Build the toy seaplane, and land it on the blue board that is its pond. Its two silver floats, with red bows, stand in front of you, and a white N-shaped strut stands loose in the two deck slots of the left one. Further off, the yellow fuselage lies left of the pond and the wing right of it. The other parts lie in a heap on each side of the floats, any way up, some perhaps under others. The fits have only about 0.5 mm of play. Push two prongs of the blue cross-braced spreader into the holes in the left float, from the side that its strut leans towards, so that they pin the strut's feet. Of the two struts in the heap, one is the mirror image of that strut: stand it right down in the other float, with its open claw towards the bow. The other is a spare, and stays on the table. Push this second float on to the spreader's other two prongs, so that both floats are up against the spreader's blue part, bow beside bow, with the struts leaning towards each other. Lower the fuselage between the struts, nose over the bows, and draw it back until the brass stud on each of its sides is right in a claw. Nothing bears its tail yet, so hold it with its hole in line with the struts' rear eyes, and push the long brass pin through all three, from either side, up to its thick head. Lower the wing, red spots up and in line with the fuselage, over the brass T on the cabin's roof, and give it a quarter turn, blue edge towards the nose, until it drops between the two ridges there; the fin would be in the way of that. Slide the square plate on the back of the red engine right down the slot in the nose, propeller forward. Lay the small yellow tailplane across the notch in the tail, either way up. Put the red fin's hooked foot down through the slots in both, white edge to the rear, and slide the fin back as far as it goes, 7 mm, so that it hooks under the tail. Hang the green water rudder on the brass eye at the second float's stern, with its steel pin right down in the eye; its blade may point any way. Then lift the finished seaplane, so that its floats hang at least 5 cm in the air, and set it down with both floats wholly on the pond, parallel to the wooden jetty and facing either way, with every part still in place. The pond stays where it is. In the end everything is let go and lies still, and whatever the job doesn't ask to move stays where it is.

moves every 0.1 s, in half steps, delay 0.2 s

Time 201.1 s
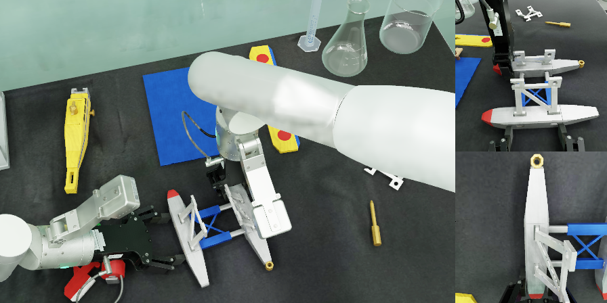C558 R501703355500600501407500463026e557605311 L478703334578555530536500407065e408620252

R489502494
R487502493e494516497
R487500493e494518497
R487502493
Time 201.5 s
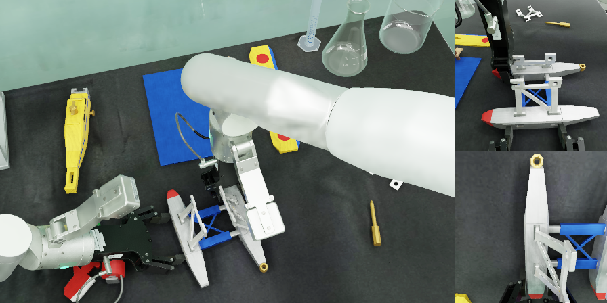C558 R498703354500600501407500463026e555606310 L478703334578555530536500407065e408620252

R489502496
R489502496
R489502494
R491502494
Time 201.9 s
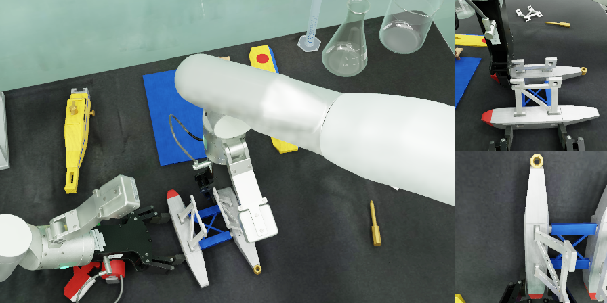C558 R496703354500600501407500463026e554608310 L478703334578555530536500407065e408620252

R495502495
R497502495
R496500497
R496500497
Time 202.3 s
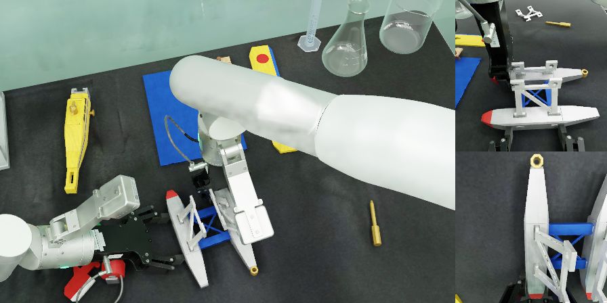C558 R495703353500600501407500463026e553608309 L477703335578555530536500407065e408620252

R496502497
R496502497
R496500497
R498500498
R498500498498500500514
R498500498498500500510
R498500498500500500508
R504500503
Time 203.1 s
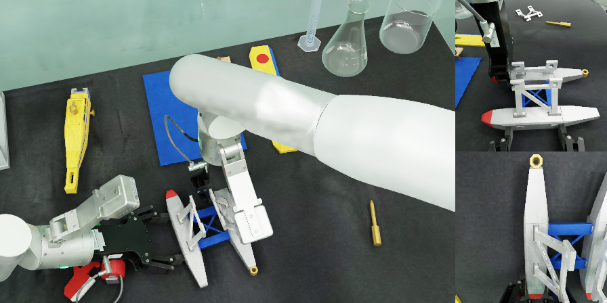C558 R495703353500600501407500464027e553608309 L477703335578556530536500407065e408620252

R504500503
R504500503
R504500503
R504500503
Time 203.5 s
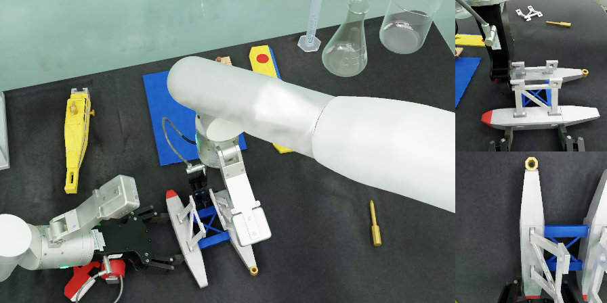C558 R494703352500600500407500463036e553608309 L477703335578556530536500407065e408620252

R504500503
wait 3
R500490502 L493494497
R500482500 L485488495
R500468502502504500500 L470478498495494503478
R501460504504510503500 L460470505493490505478
R506466511505520507487 L459468523490480508485
R510476514506528509487 L460470537486472512500
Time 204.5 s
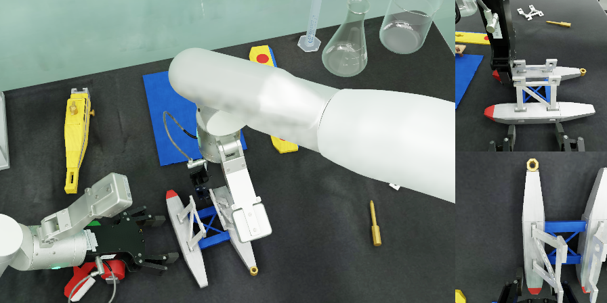C558 R495699353500600501406500466036e555606310 L474700334576557530538498407051e406618251

R514484511506532509492 L463470544484470511500
R515486507506534509500 L463474546486470512500
R517488505506534509500 L461480548486468512500
R516490501506534511500 L461482548486468510500
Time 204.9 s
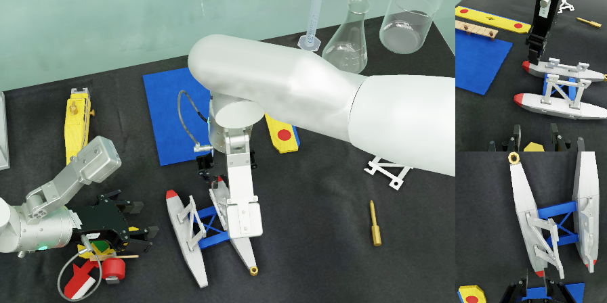C558 R496695356495600506401496483023e562602312 L467696339567565536553492416043e403613249

R516492499506534511500 L461484548488468510500
R517494497506532511500 L460484549490466510500
R518494493506532513500 L460484549490464510500
R518496491506534513500 L461486548490464510500
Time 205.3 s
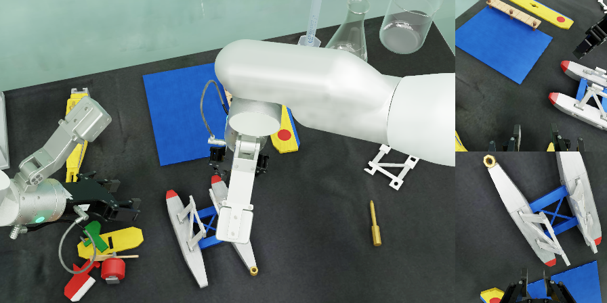C558 R501693357490598515401488512023e572600313 L458693350549575543575489434043e404610252

R520498490506534513500 L461486548490466508500e515512517
R521498488503532515500 L461486548492466509500e519516520
R521502486503532515500 L463490546493464507500
R521502486503534515500 L465492544493464507500
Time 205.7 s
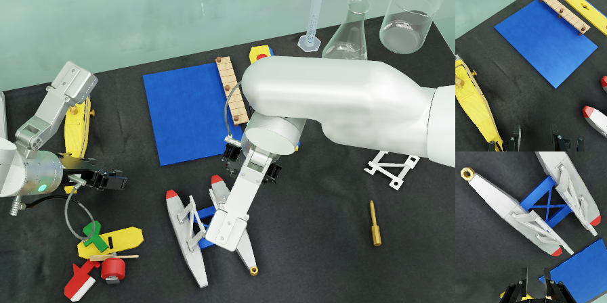C558 R504692356485596523409478536023e582601313 L449691359531582548590491457043e406611255

R522504482503534515500 L461494546495464507500
R523502484503532515500 L463496546497464507500
R522504482503532515500 L463500546497464507500
R522504482503532517500 L467502545497464507500
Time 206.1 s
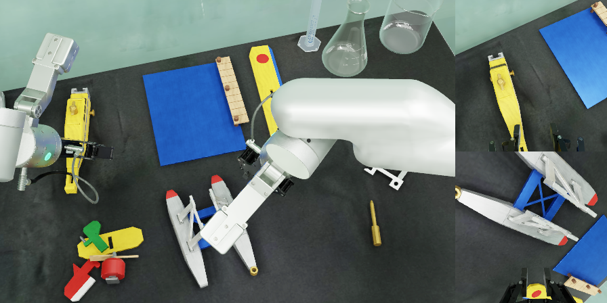C558 R509692355482593531424467556023e591603311 L441690368513585550598495483043e412613261

R522506480503532517500 L475504534497474504500
R526506480503534517500 L486504522500484502500
R524506478501532516500 L488504510500490502500
R524506480501532518500 L497502504
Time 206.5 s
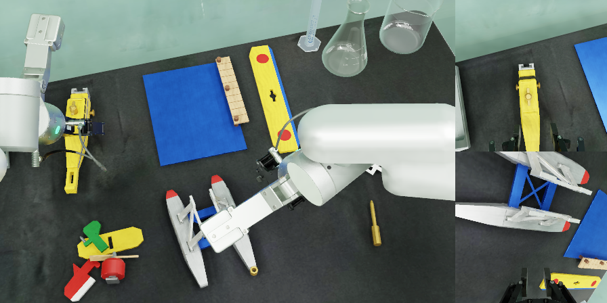C558 R513692353480590539442457569023e599607309 L435690376500587550600499503043e418616267

R524506482503532519500
R524508478503532519500
R525508476503530519500
R524508478501530518500
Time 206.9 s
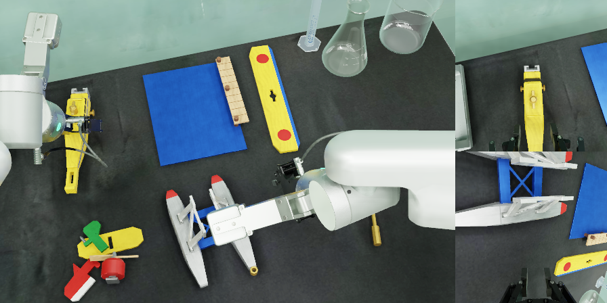C558 R519692350479585547469448580023e607615303 L434690377497587550600500507043e420616268

R526508479500532520500
R524508480502532521500
R527510477500532520500
R525510476500530522500
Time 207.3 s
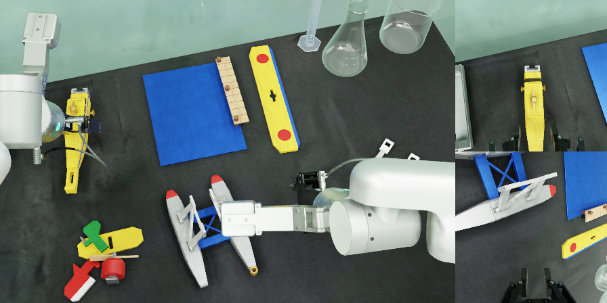C558 R524692348479581555496443582023e614626295 L434690377497587550600500507043e420616268

R526510479502530523500
R529512477500530522500
R527512477500530522500
R524508480502530523500
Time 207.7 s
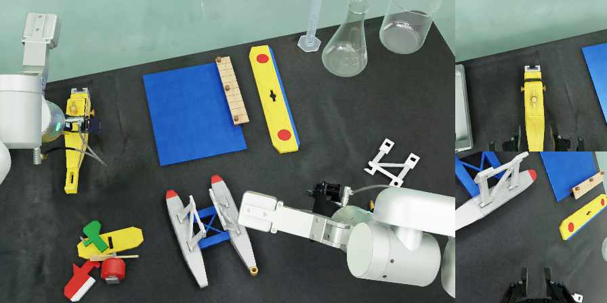C558 R530692345480575562523442578023e618638282 L434690377496587550600500507043e420616268

R521510477501530525500e506538436
R522510478501530525500e506530438
R524508480502530523500
R524508480501530525500
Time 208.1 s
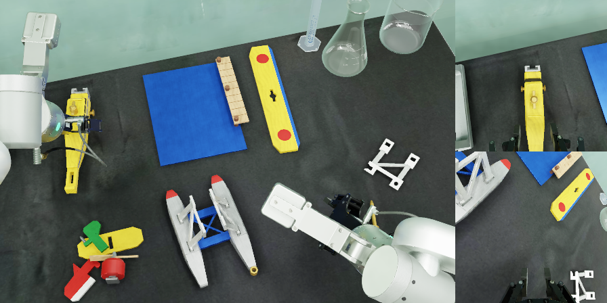C558 R535693343482570569549445568023e620647268 L434690377496587550600500507043e420616268

R524510480501528525500
R526508482503528525500e508508449
R526508482503528525500e507506452
R526508482503528525500
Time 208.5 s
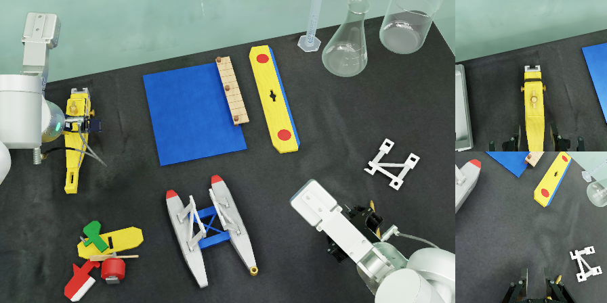C558 R540694340486565575571454554023e620652256 L434690377496587550600500507043e420616268

R526510482503528525500
R526510482503528525500
R525510484505528525500
R525510484505528527500
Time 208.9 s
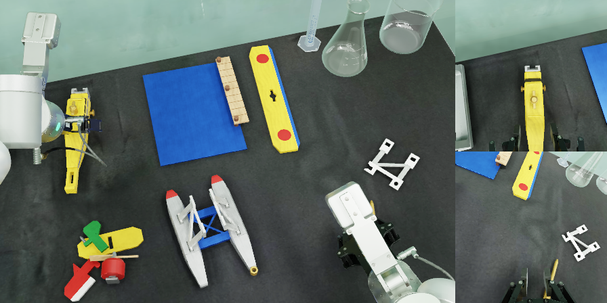C558 R546694338490559580587466536023e621653246 L434690377496587550600500507043e420616268

R525512484503526525500 Le498490502
R525512486504522521500 Le498490502
R516510489503516515500 L498498502
R514510490502514513500
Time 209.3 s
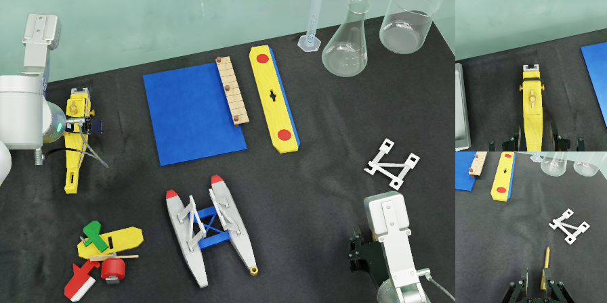C558 R550695336495554584597483517023e620654237 L434691377497587550600499507043e420616268

R514508492504514513500
R516508491504514513500
R512510492502512511500
R511508494502510511500
